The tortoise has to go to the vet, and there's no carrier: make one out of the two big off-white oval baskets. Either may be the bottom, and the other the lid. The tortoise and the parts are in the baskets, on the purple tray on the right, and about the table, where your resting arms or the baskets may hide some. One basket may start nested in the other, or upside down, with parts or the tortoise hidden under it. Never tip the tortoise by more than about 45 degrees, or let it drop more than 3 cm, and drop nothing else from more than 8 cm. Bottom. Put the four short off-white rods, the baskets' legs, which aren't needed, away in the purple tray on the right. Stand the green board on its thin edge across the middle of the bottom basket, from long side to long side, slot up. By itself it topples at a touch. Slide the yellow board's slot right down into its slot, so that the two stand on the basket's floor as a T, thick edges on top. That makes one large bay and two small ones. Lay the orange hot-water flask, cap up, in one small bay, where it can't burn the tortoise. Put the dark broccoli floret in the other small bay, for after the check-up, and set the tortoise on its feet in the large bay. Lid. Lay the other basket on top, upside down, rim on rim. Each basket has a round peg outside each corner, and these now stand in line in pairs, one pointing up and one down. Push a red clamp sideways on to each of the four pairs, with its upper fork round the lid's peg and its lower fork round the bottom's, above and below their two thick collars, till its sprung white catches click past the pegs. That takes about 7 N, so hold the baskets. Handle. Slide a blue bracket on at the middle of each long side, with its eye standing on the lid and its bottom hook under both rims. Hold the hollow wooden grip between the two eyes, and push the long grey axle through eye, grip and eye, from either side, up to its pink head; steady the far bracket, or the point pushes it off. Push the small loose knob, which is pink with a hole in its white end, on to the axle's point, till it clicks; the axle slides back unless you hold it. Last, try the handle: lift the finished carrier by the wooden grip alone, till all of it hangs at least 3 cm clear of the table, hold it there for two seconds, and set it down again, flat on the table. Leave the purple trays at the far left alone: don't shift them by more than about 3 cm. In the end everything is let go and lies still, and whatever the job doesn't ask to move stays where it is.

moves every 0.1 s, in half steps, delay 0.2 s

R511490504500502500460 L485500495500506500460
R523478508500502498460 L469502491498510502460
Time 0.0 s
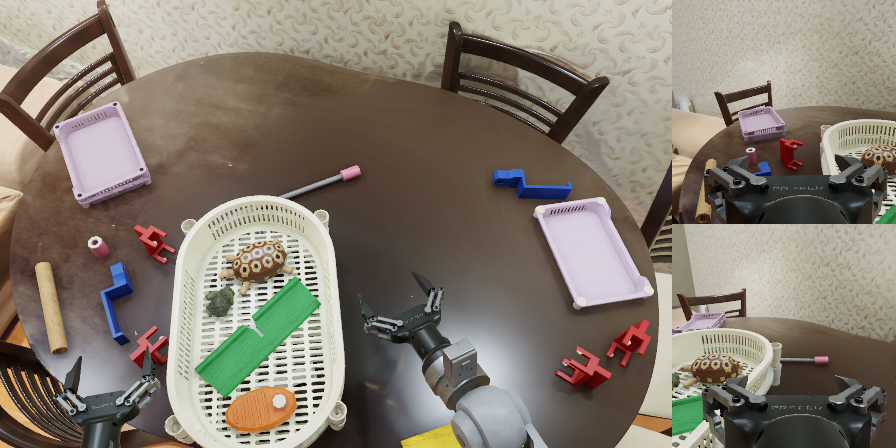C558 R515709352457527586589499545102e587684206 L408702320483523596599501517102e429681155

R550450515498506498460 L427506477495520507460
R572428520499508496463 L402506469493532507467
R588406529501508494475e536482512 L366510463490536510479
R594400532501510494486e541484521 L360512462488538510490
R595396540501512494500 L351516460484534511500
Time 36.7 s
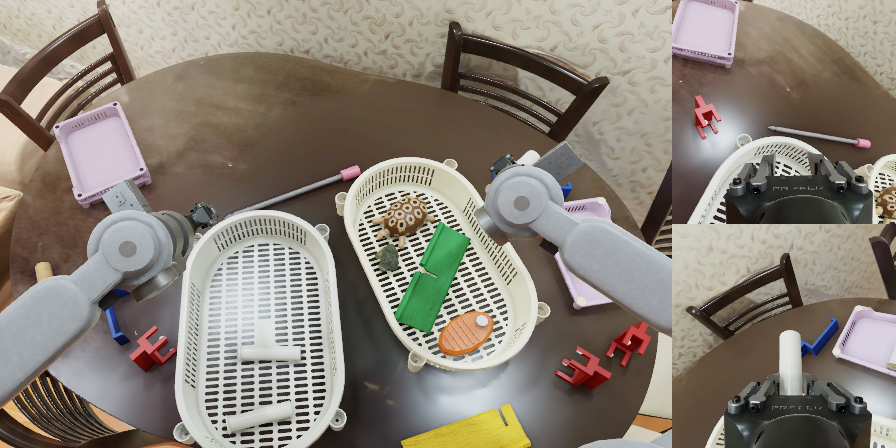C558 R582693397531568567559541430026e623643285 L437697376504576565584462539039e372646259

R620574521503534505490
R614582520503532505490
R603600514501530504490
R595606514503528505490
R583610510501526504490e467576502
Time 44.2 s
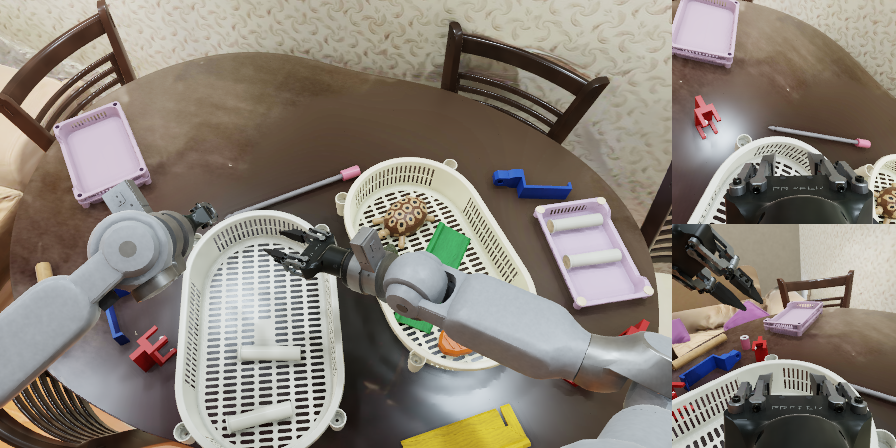C558 R462714367418539541547506588045e602671293 L437697376504576565584462539039e372646259

R485546374502456476500e503490507
R495548375502458476500
R512552372500456476500
R527552379500458474500
R541552391503460472500
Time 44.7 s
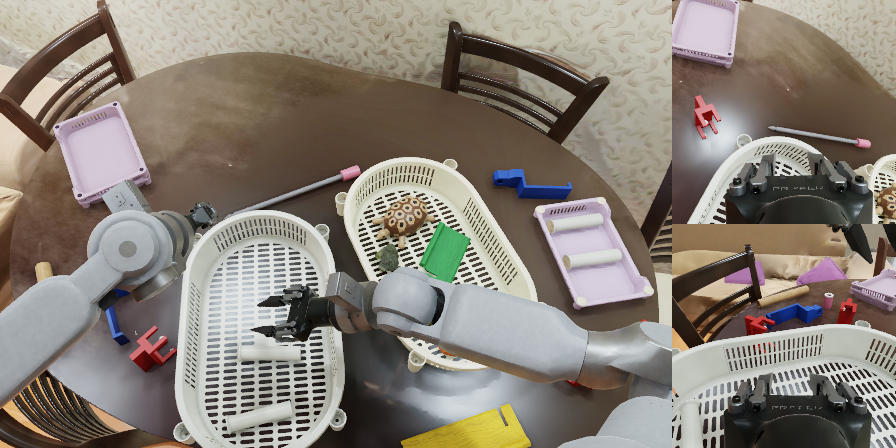C558 R459726333418557507508498600045e603667296 L437697376504576565584462539039e372646259

R546548396500462474500
R542540418500472478500
R536530433501478484500
R524518455500484490500
R517512474499490492500
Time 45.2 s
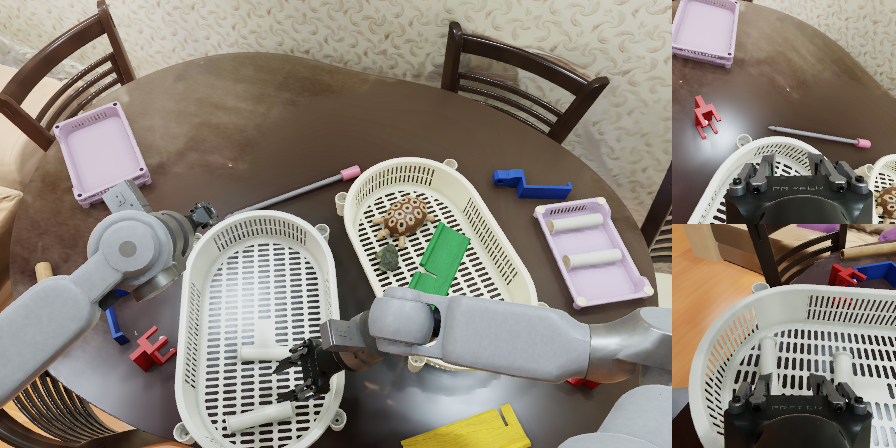C558 R469738309434573485478499597045e604663299 L437697376504576565584462539039e372646259

R506506491501496496500
R499500494
hold
hold
hold
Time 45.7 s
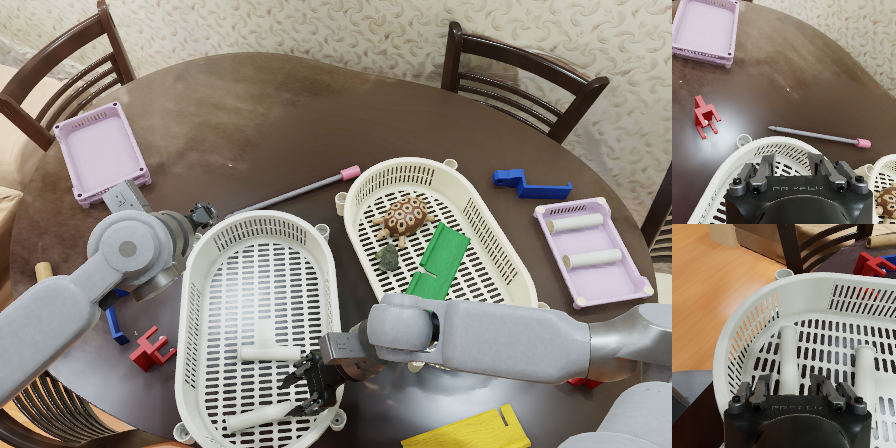C558 R471740306437576483474500596045e603663300 L437697376504576565584462539039e372646259

hold
R489514496
R477526494
R464546488
R458558487
R464550486
R473538491
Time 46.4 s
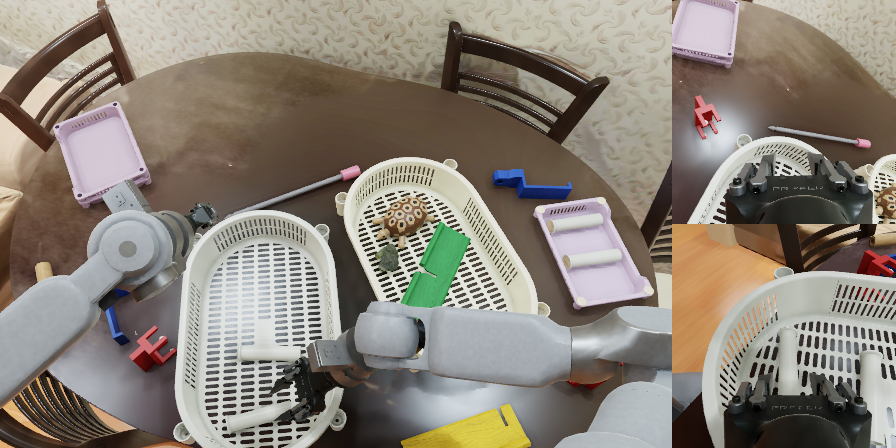C558 R465746305437575483473499596045e599666301 L437697376504576565584462539039e372646259

R480526497
R485522495
R492512499e492498509
R498506500e498492510
R501502504
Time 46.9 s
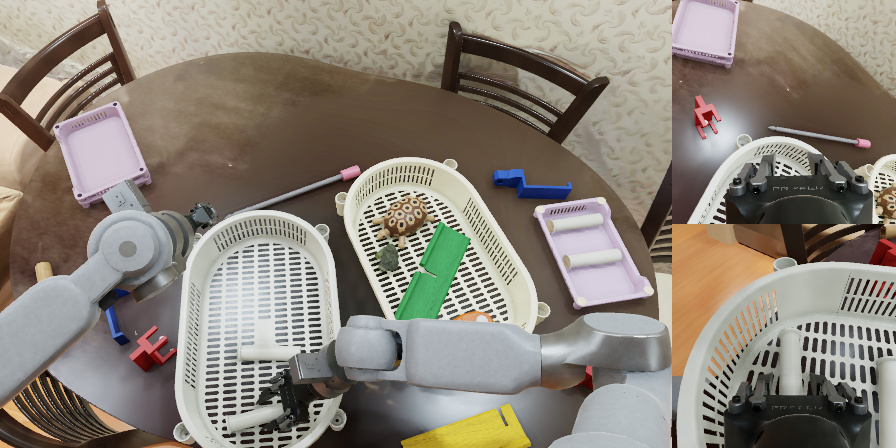C558 R459754302437575482473500596045e592672302 L437697376504576565584462539039e372646259

R501502504
hold
hold
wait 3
R500500500500500500460
R500500500500500500460
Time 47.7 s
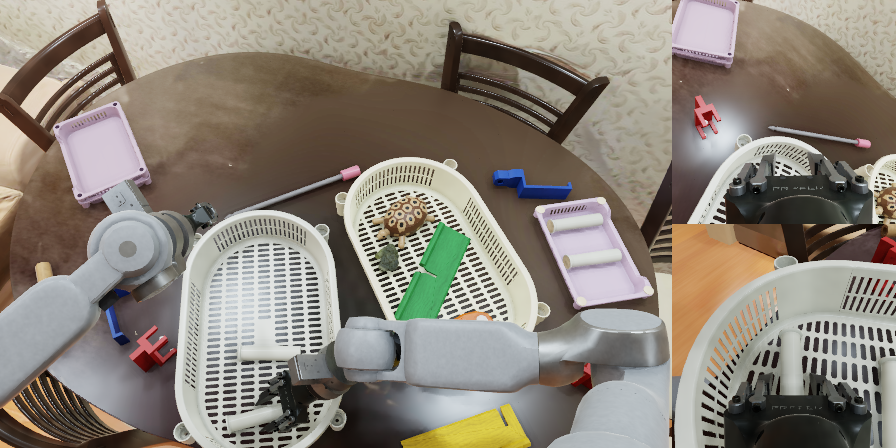C558 R459754303437576482473500596045e592671303 L437697376504576565584462539039e372646259

R500500500500500500466
R500500500500500500474
R500500500500500500474
R500500500500500500474
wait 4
R500484500
R500468500
R504440503502502502490
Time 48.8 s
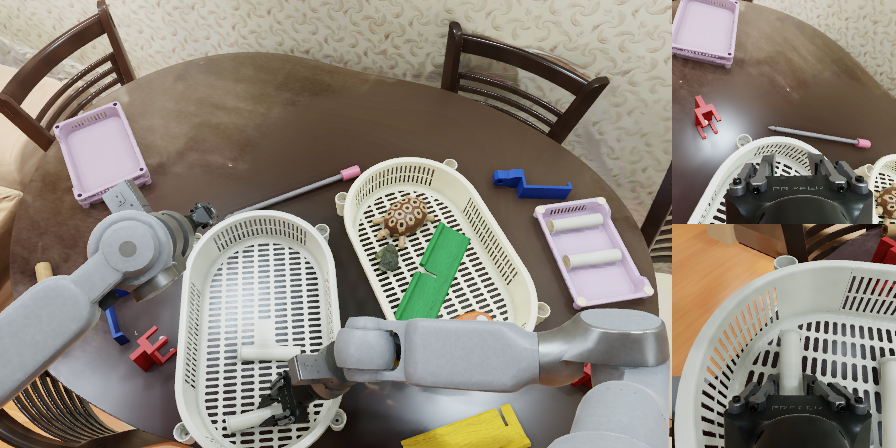C558 R459753303437576482473500596026e593670303 L437697376504576565584462539039e372646259

R506418503
R524412514499508504490
R540412525499514506490
R565408537499522506490e582430471
R573398537497526508490e590414461
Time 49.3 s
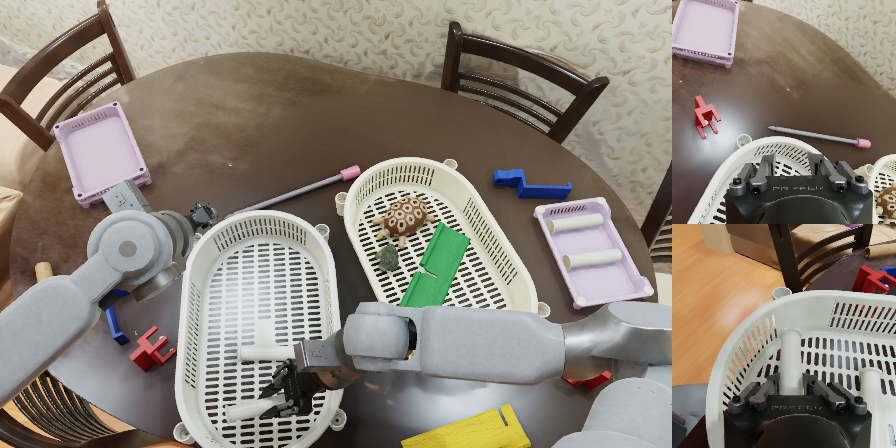C558 R464735306434574486480500598026e601662301 L437697376504576565584462539039e372646259

R579396546499528508490
R581396546501528508490
R589408548501532508490
R597418549501536508490
R607432553499542506490
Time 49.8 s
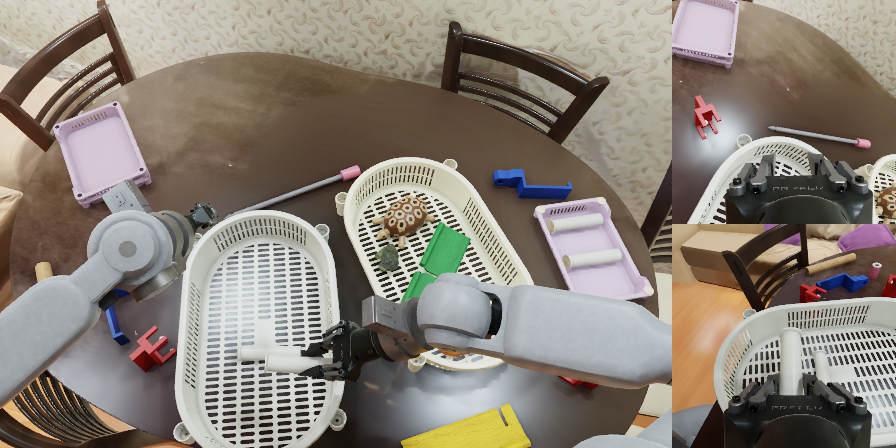C558 R484710318427568503507503600026e621639287 L437697376504576565584462539039e372646259

R608440555499546504490
R612448556499548504490
R614454556499550504490
R620466557500554502490
R620470557500556502490
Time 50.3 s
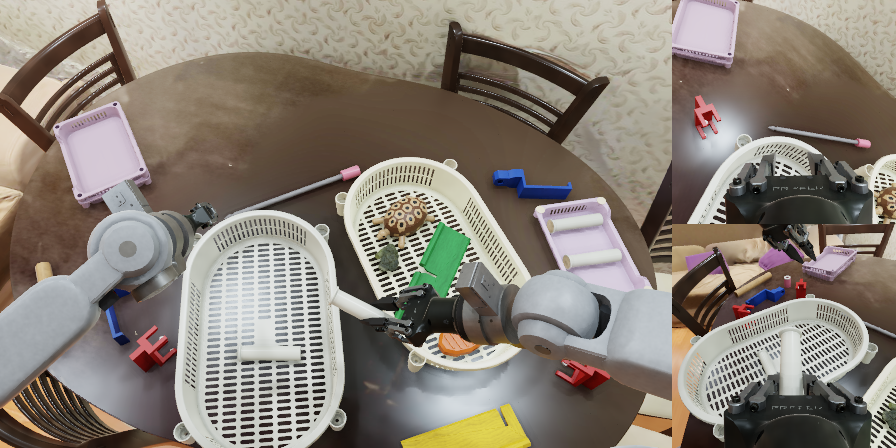C558 R512694333431563534549506587026e631607265 L437697376504576565584462539039e372646259

R620478557500558502490
R620484559500560500490e481438458
R618492557500562500490e486458477
R618498557498562498490
R616508556498564500490
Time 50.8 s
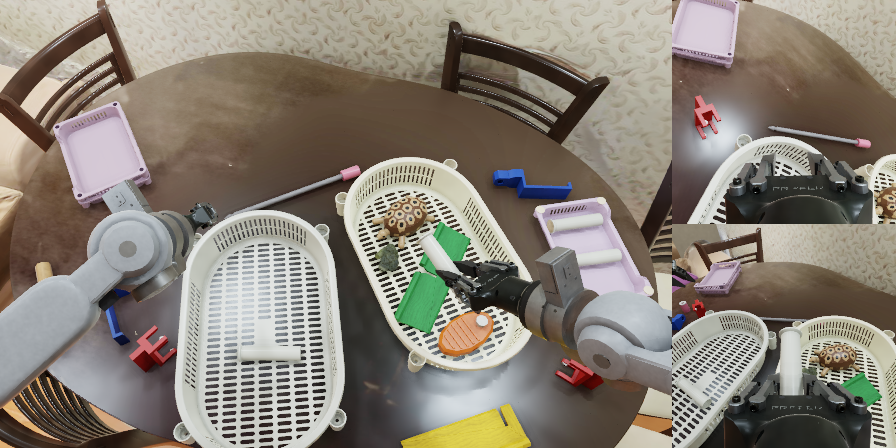C558 R545688350459562567588507547026e629590251 L437697376504576565584462539039e372646259

R614508560500566500490
R610522559498566502490
R607524563498564502490
R607532565496566501490
R604536567496566499490
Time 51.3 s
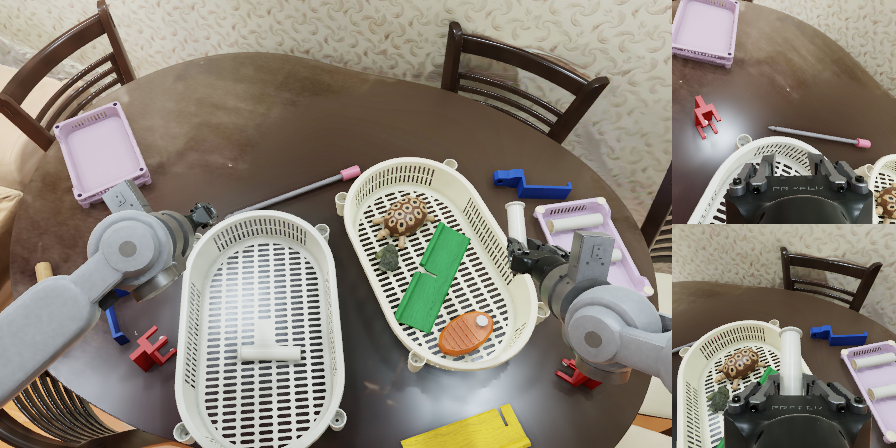C558 R577693365506565576599507486026e630599257 L437697376504576565584462539039e372646259

R600546566496564501490
R601554564495564503490
R601564562495562503490
R597574559495560505490
R593586552493556505490
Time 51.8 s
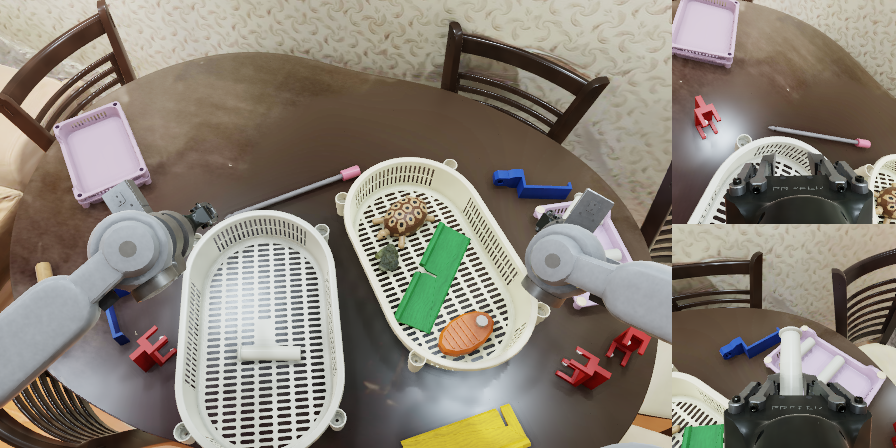C558 R602704378544568559577505436026e630621275 L437697376504576565584462539039e372646259

R589592550493554505490
R582594544493550505490e442596565
R576592541493548505490e433588562
R562582527493540505490
R551564521493532505490
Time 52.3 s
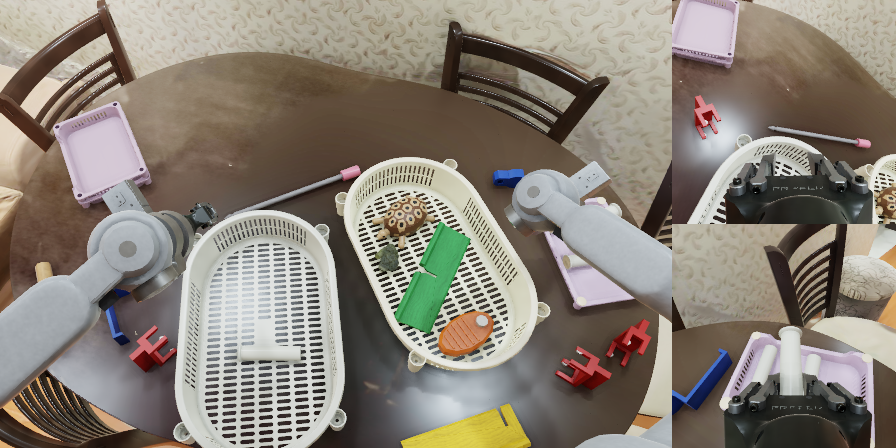C558 R625728391563574525535502406026e617644293 L437697376504576565584462539039e372646259

R536540516497520504490
R522524512500512502490
R509512506
R499504506
R497500504
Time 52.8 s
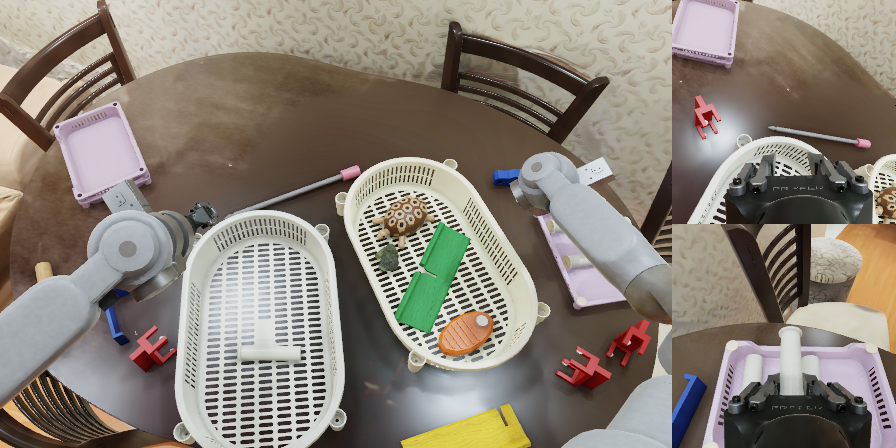C558 R634738394565575512518500402026e608653302 L437697376504576565584462539039e372646259

R495500503
R495500503
R495500503
R495500503
R497502504
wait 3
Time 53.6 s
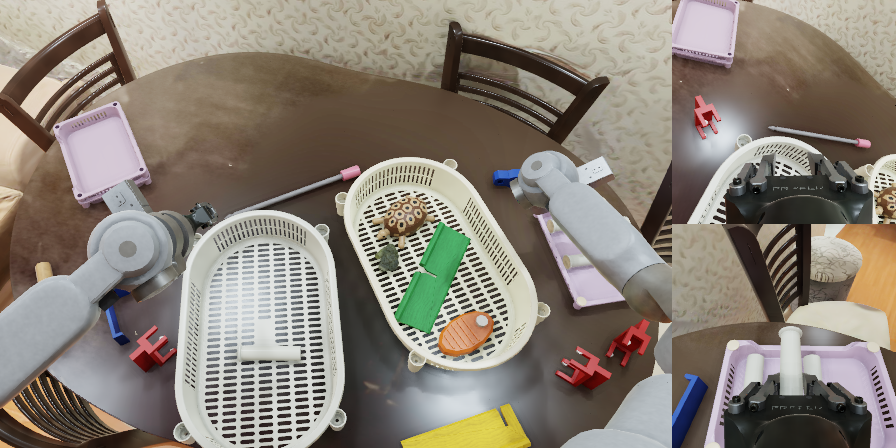C558 R633738394564576512519500402026e608654301 L437697376504576565584462539039e372646259

hold
R500504500508500501490
R500510500514500502490
R503522494526500504490
R503528496535500506490
R504542490524500502490
R501552492514500500490
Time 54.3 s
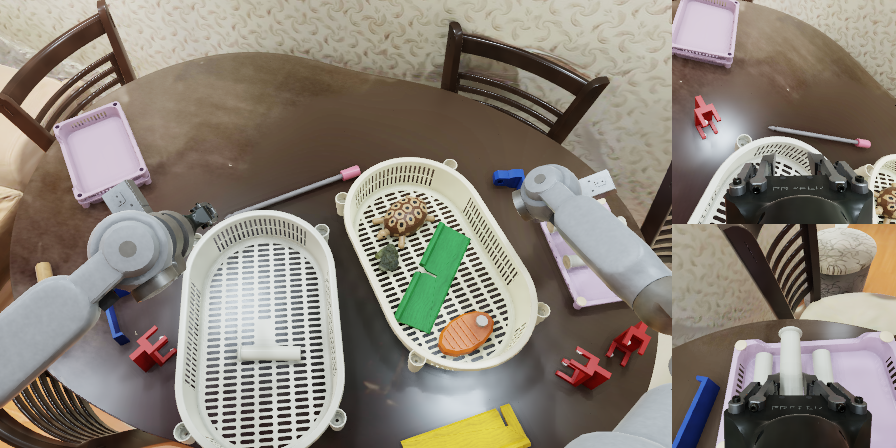C558 R633742396561574527518520404026e611655297 L437697376504576565584462539039e372646259

R497548493
R502540490
R503528496
R503524494
R503514494
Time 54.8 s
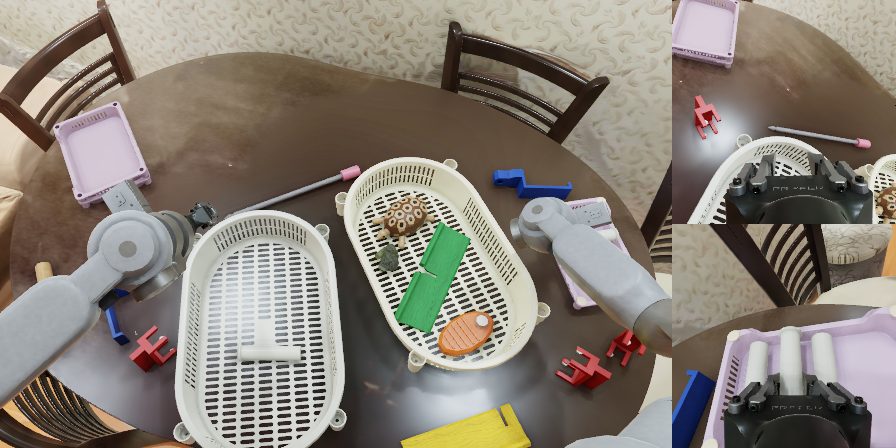C558 R633752396561572532518526405026e611658293 L437697376504576565584462539039e372646259

R503506494
R503502496
R503502496
R502502498
hold
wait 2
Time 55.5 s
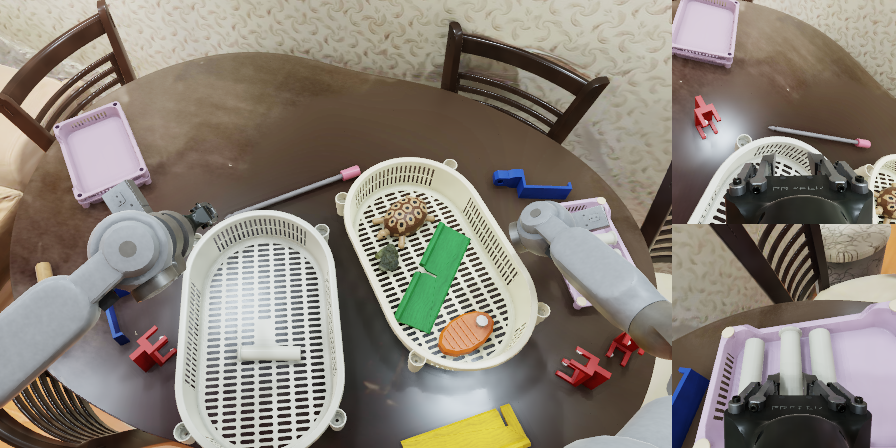C558 R633753395561572531518526405026e611659294 L437697376504576565584462539039e372646259

hold
R498500500500500500514
R498500500500500500507
R500500500500500500505
hold
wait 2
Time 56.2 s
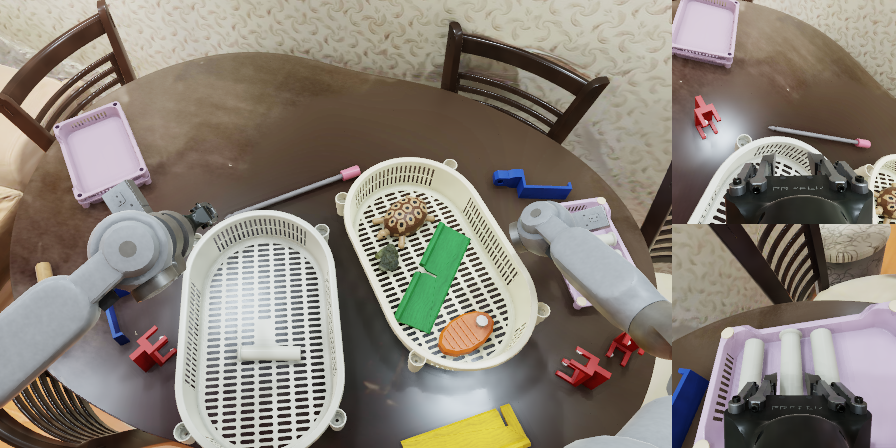C558 R633753395561572531518526405033e611659293 L437697376504576565584462539039e372646259

R491490494
R481478491
R463456481
R449438475
R427420473500484500500
R414408471500472498500e543454463
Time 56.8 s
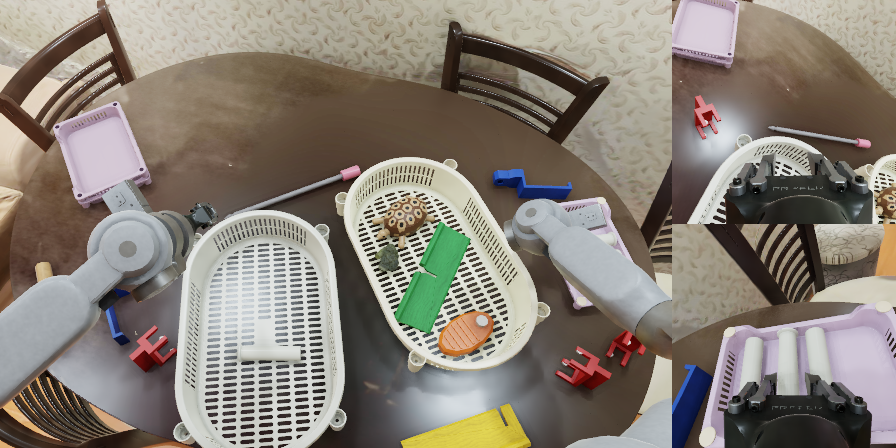C558 R627746391562573530517525405033e615654291 L437697376504576565584462539039e372646259

R408404468501458494500e547446453
R400410467501448496500
R399412464501444494500
R395418464501440492500
R384434456501436492500
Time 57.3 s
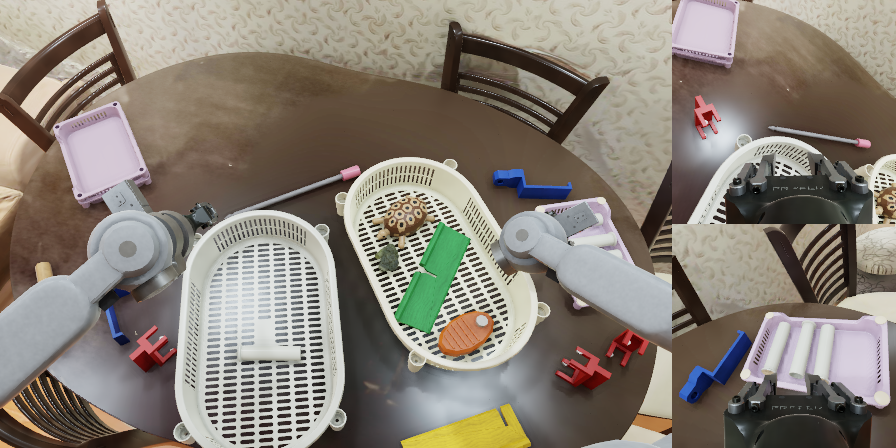C558 R605723384549570552551525418033e624639282 L437697376504576565584462539039e372646259

R382444452500434490500
R379456449500432490500
R379462449499432492500
R382474445500434490500
R381478447500434490500
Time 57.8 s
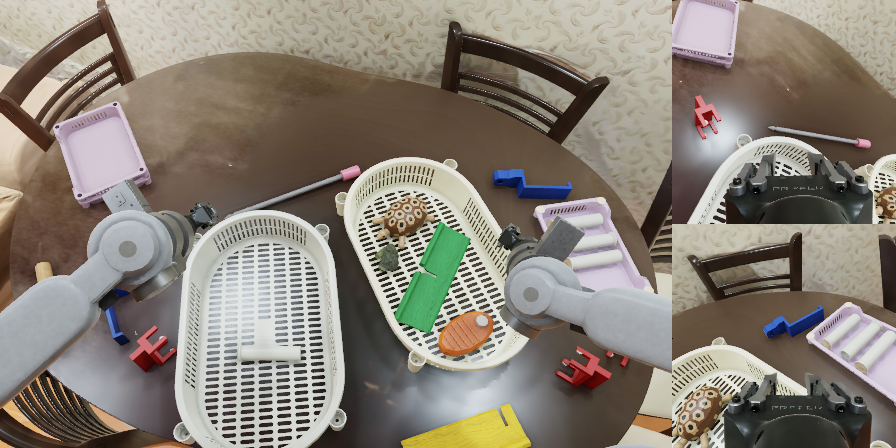C558 R574708374515566573591520463033e630621274 L437697376504576565584462539039e372646259

R380490445498432489500
R383492450500432490500
R385502448499434492500
R387506450501434492500
R386514452502434490500
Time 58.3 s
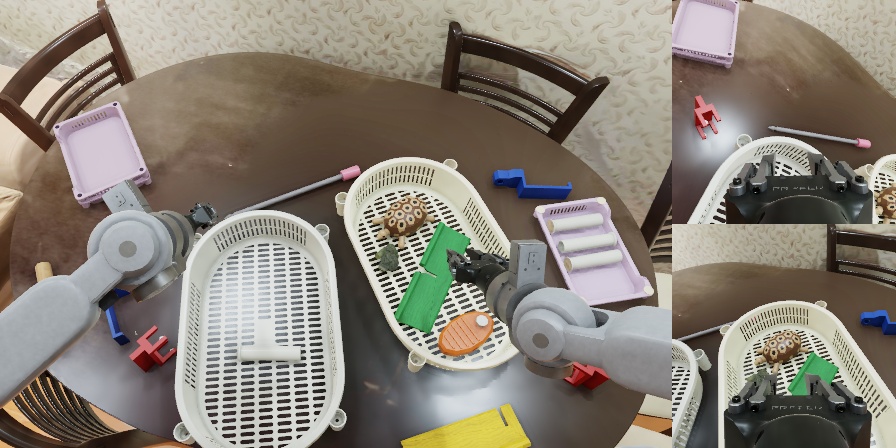C558 R542705361474566571596512524033e631613271 L437697376504576565584462539039e372646259

R384520454500436490500
R383528458499436492500
R383528462501436494500
R386538464503438494500
R386544464503438494500e454640541
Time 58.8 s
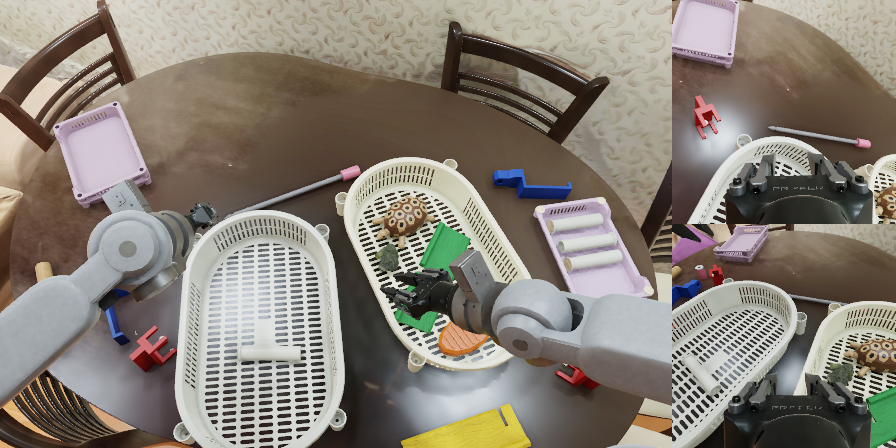C558 R512712348443570543564504577033e628628277 L437697376504576565584462539039e372646259

R393560463499442494500e441634551
R398568470499446494500
R409576472501452494500
R417576476501458496500
R437566479499464496500
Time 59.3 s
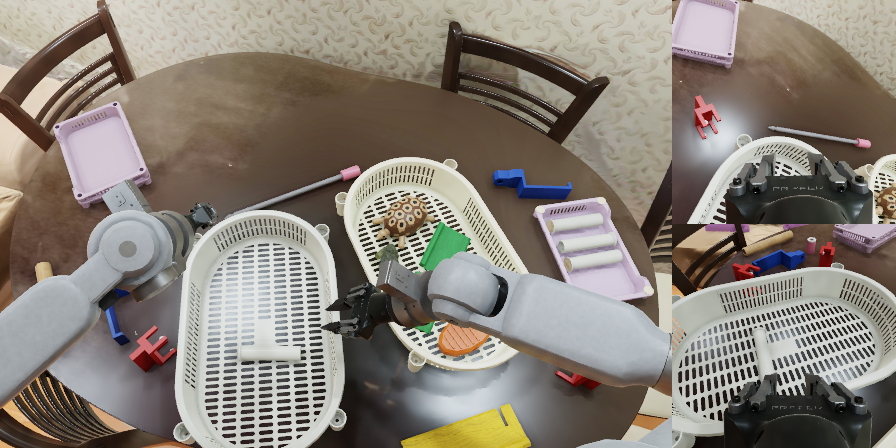C558 R485727338433573510515500599033e615655290 L437697376504576565584462539039e372646259

R449552487501472496500e444520555
R468534497503482496500e463504540
R481522495501488496500
R492508501
R496502501
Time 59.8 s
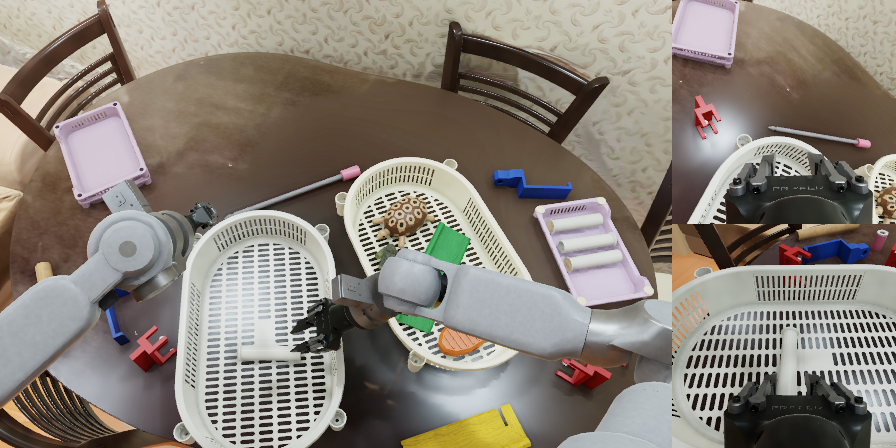C558 R473739333435576495491500600033e603662301 L437697376504576565584462539039e372646259

hold
hold
hold
R490514500500504500513
R478528500500506500513
R465546492498506500510
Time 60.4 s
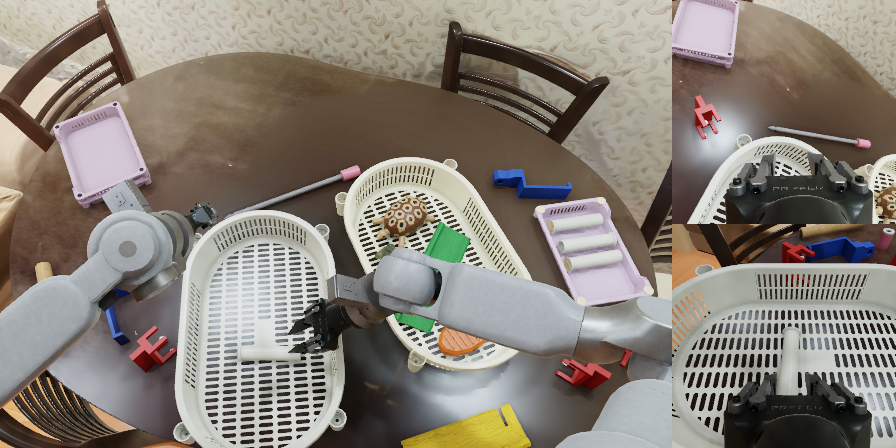C558 R472740334435576496492499600036e600664302 L437697376504576565584462539039e372646259

R459558493500506500500
R465552492
R473538493e471512513
R482526501e479502517
R486520502
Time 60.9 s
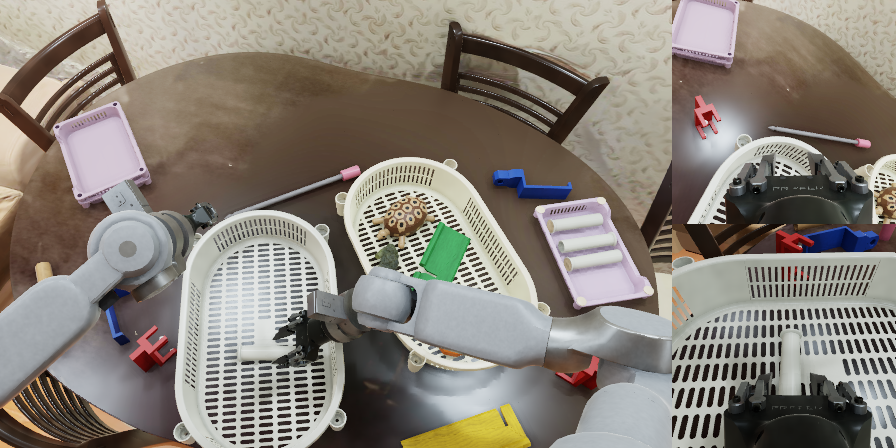C558 R463751333434575498496500600046e593671302 L437697376504576565584462539039e372646259

R494510501
hold
hold
hold
R500500502500500500460
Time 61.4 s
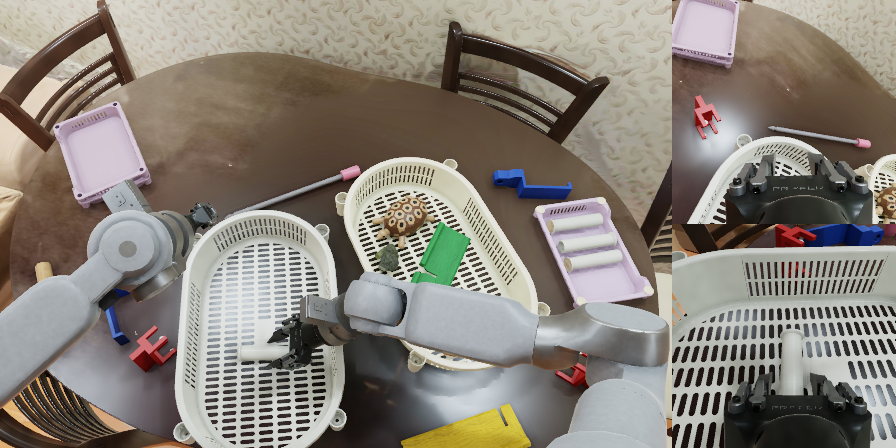C558 R461754332434575497496500600046e591671304 L437697376504576565584462539039e372646259

R500500502500500500460
R500500502500500498465
R500500500500500500474
R500500498500500500474
R500500498500500500474
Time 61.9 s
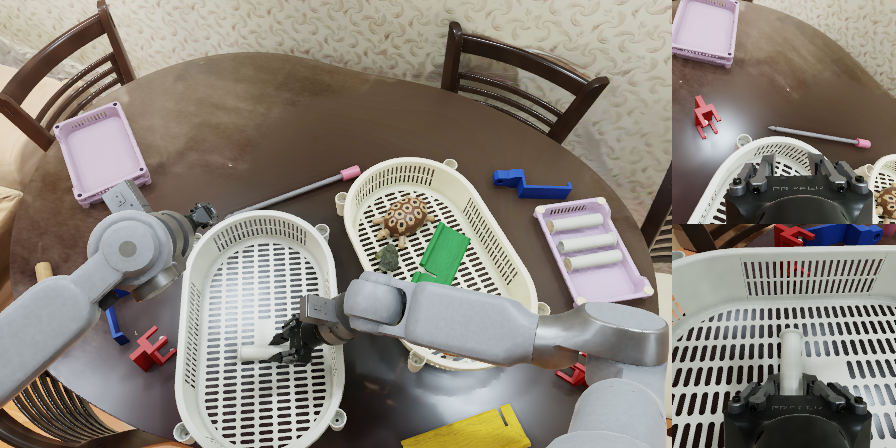C558 R461754333435576498496499600026e591671304 L437697376504576565584462539039e372646259

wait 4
R502486498
R502470500
R501440504
R505416507
R526406513501508506490
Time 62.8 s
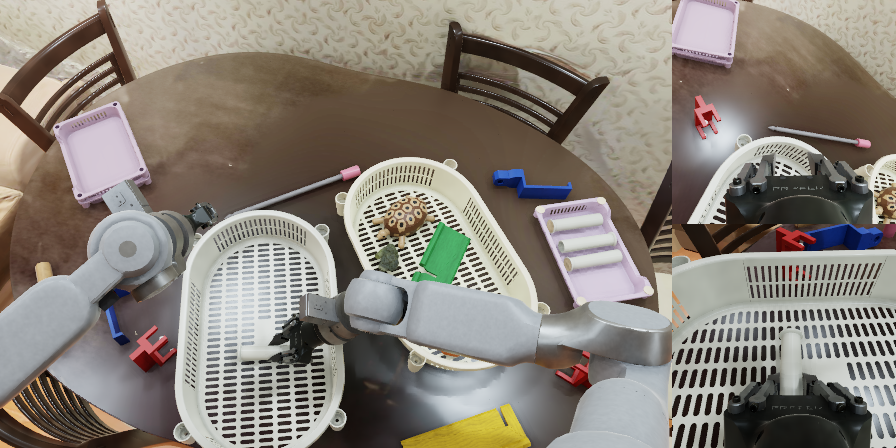C558 R462749332435576497496500600026e594668303 L437697376504576565584462539039e372646259

R544406514500514510490
R568404516500520510490e585432466
R578394517502522513490e590418459
R587392523504524511490
R588396521502526513490
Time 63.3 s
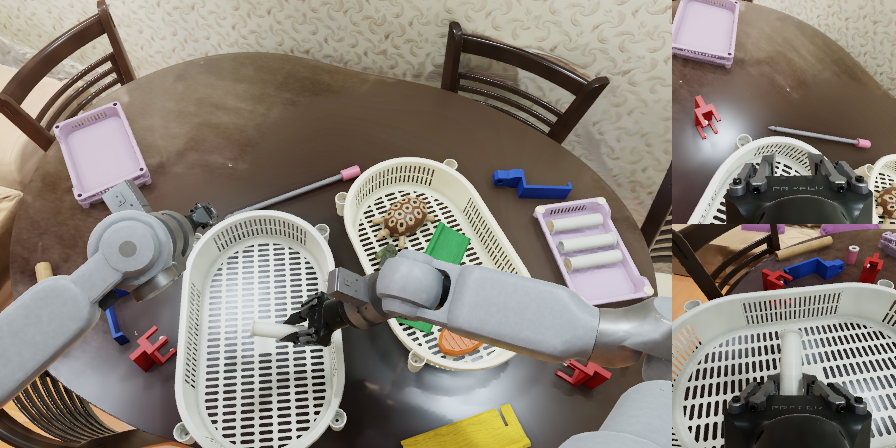C558 R474724336429571507510501600026e609655297 L437697376504576565584462539039e372646259

R594406520502530513490
R605416524502536513490
R614428523500540512490
R622438525500544510490
R626450524501548508490
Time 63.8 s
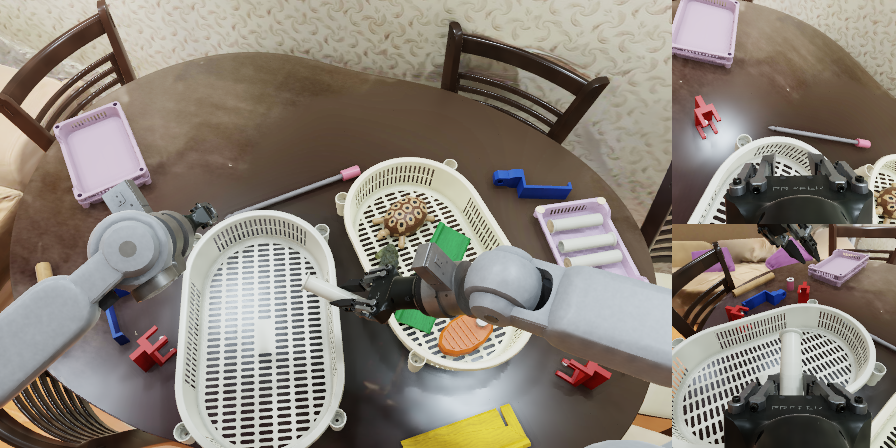C558 R500700343426561530540504591026e627627278 L437697376504576565584462539039e372646259

R628458522499550508490
R630470522497554506490
R634474525499558506490
R632482525499562506490e476414453
R634490525497564506490e479436466
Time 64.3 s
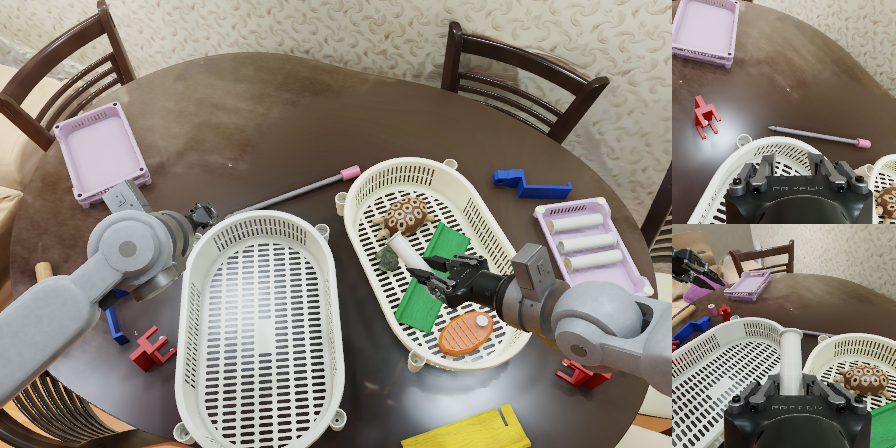C558 R533689351445555563578509561026e630595259 L437697376504576565584462539039e372646259

R630502522493564505490
R632506525493566503490
R625512527495566503490
R623520527493568503490
R619532528491568503490
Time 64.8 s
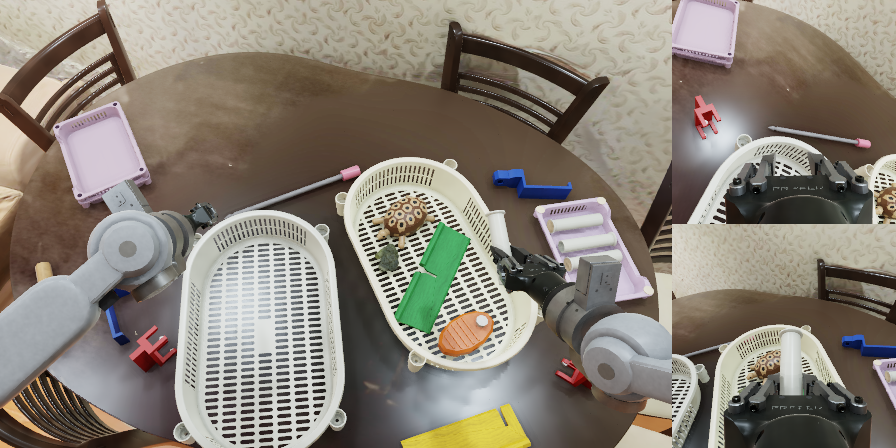C558 R569689358490557581599513503026e628587254 L437697376504576565584462539039e372646259

R616534534493566503490
R614544536491566505490
R614550536491566503490
R609560537491564503490
R606574534489562504490
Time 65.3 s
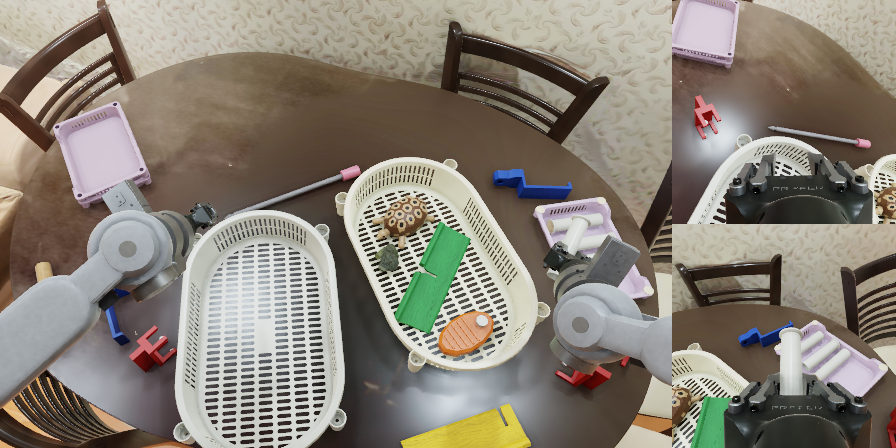C558 R598700362534565568584512447026e631602262 L437697376504576565584462539039e372646259

R600584531489558504490
R595592528489556504490
R585596525489550504490
R581592524491546505490
R568576518493538503490
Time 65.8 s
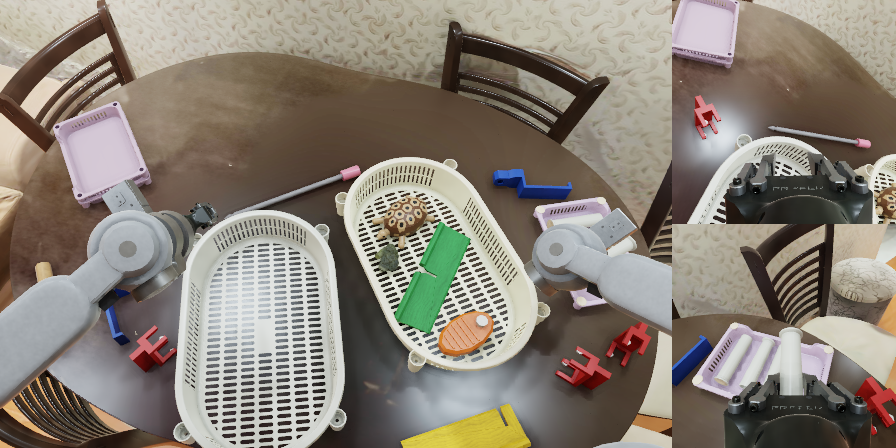C558 R623721368560572535546505411026e629626278 L437697376504576565584462539039e372646259

R556560516494532501490e468570533
R535540510496522501490e476550522
R522528504498514502490
R512512502498506502490
R503504505
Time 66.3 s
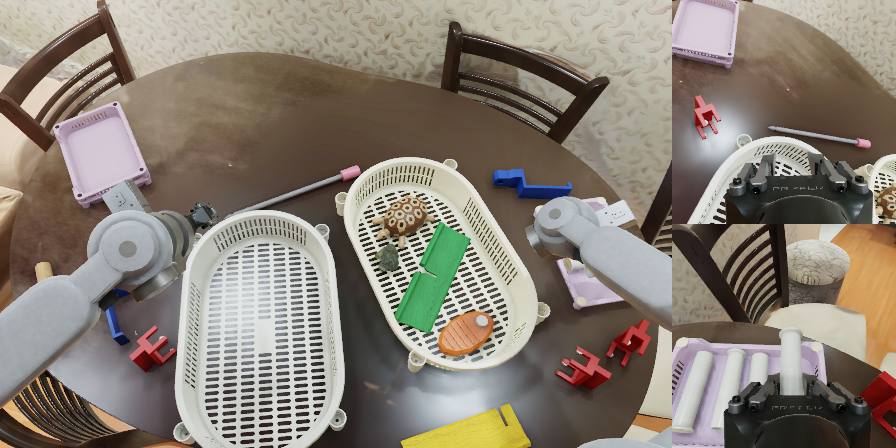C558 R637738371565575513519500402026e622642287 L437697376504576565584462539039e372646259

R499498504
R497500504
R497500504
R497500504
R497500504
R497500504
R497498504
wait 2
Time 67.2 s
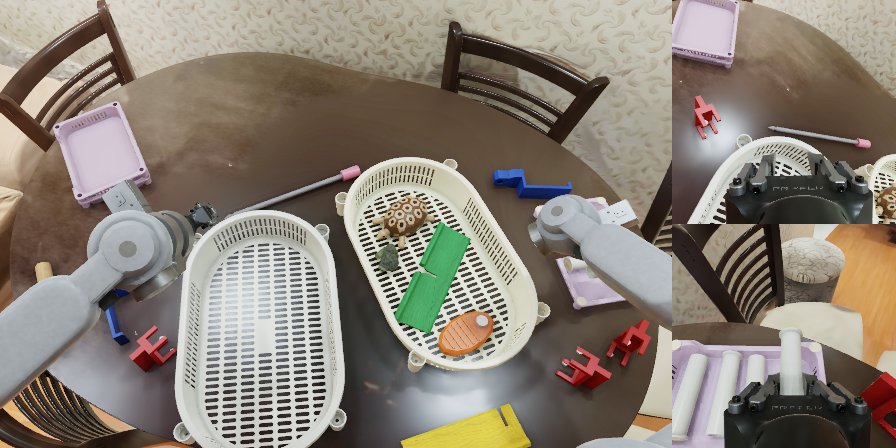C558 R638738372565575512518499402026e621644288 L437697376504576565584462539039e372646259

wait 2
R500514500
R500528500
R500550498
R503562494
R503554492
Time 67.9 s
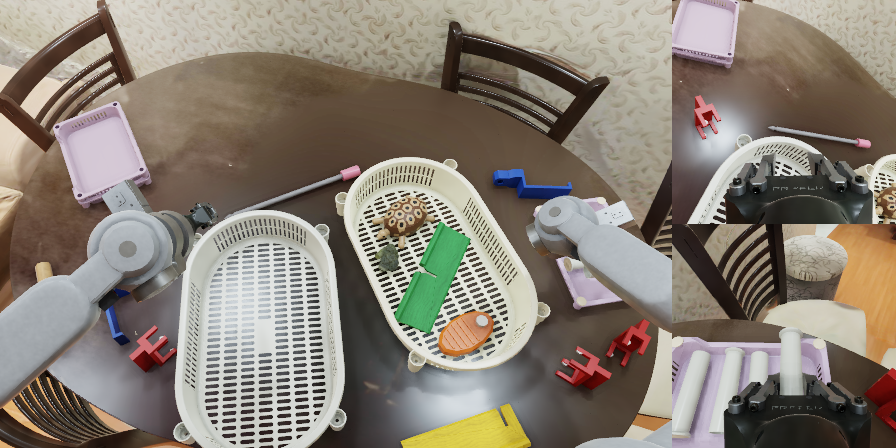C558 R637743373564576513519500402026e620646288 L437697376504576565584462539039e372646259

R505538493
R505526497
R505524497
R503514496
R503506494
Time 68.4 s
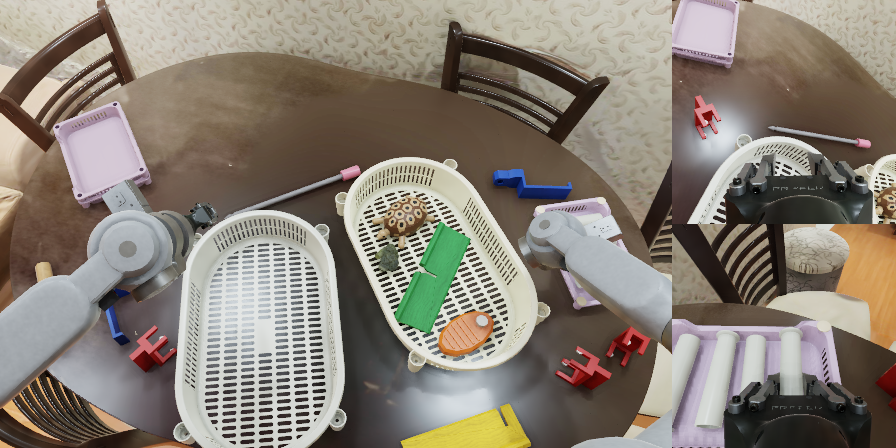C558 R637752373564576512519500402026e617651290 L437697376504576565584462539039e372646259

R505502497
R505502497
R503502496
R503502496
R503502496
R503502496
R503502496
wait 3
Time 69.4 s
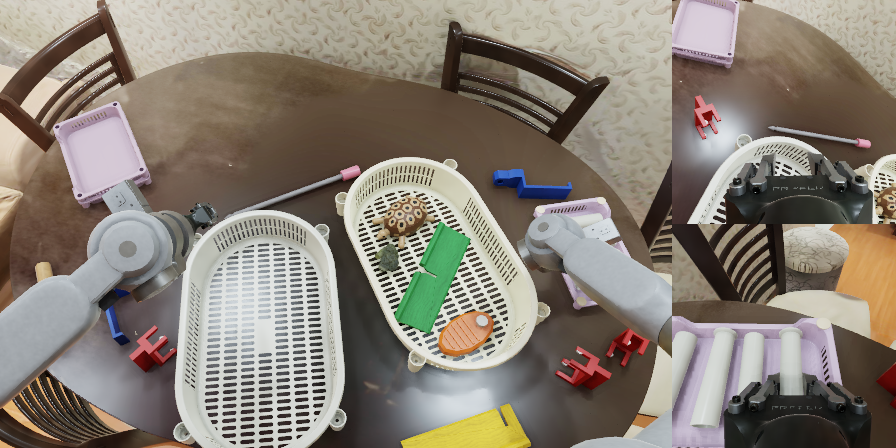C558 R637753372565575512518500402026e617651290 L437697376504576565584462539039e372646259

hold
R502500500502500498520
R500500500502500498520
R498500498500500500517
R500500500500500500505
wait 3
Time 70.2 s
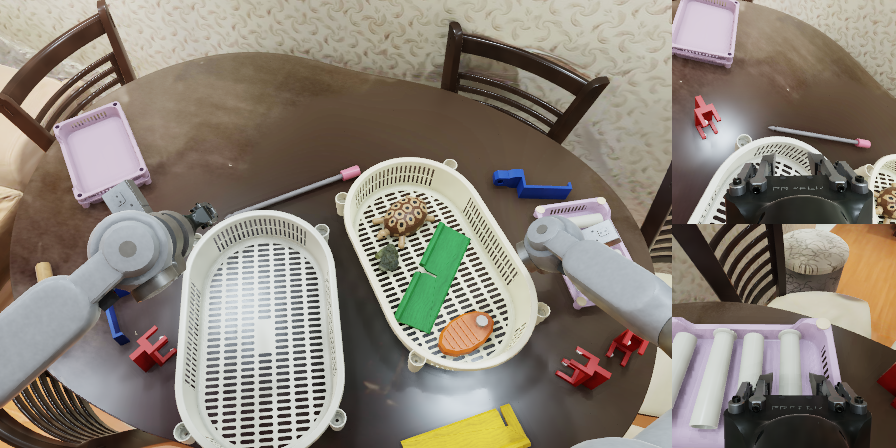C558 R637753372565575513518500402044e617651290 L437697376504576565584462539039e372646259

R490488498
R478474496
R456450495
R440430494
R419410500499488506500
R406398506498480510500
R397398511498470512500
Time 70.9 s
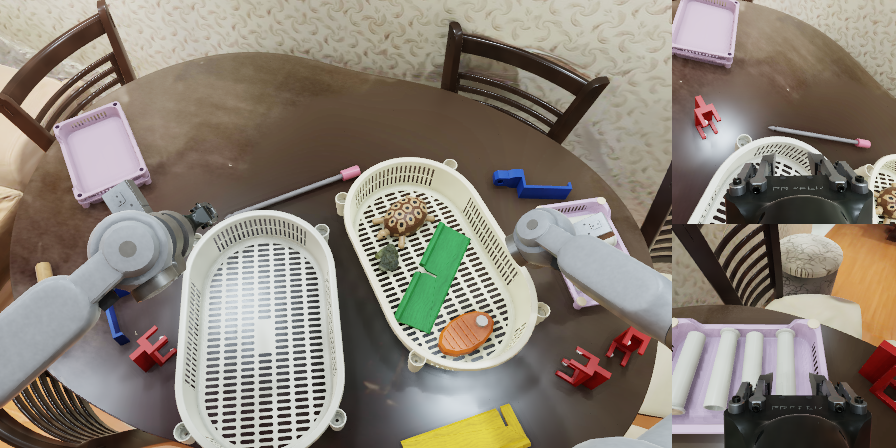C558 R626740369565575512520499402044e620646289 L437697376504576565584462539039e372646259

R388408513498462514500
R382430512495460515500
R378446512495460515500
R377466509495458515500
R377480509495458515500
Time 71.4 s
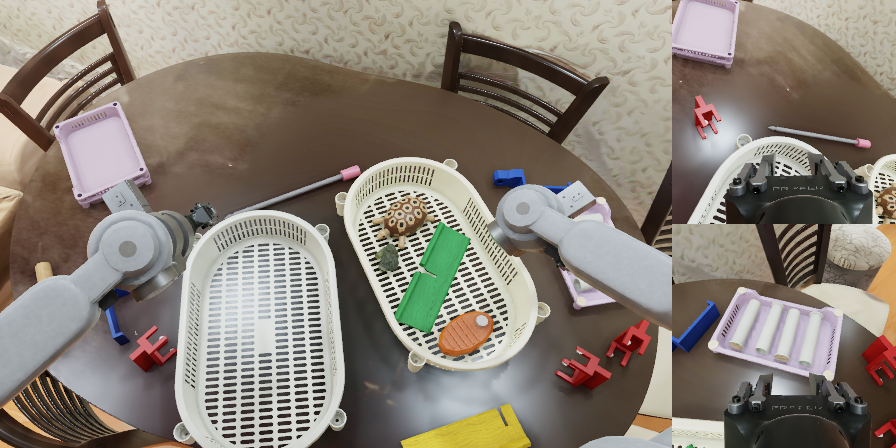C558 R598721372549583527550499413044e623638288 L437697376504576565584462539039e372646259

R395492510496464513500
R411502509496470511500
R413512508494472511500
R403522508494470511500
R397542507494468513500e477520529
